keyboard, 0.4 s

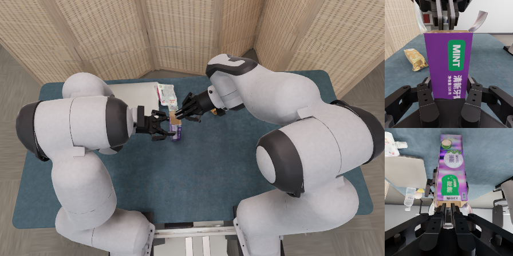R -59 875 444, -83 54 -17, 21 2 -98, 10. L -98 971 435, 94 33 7, 7 1 -100, 53. Camera 1078, -1 92 40, 100 1 0

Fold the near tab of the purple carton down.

R> a1 r37 w3 L> x1
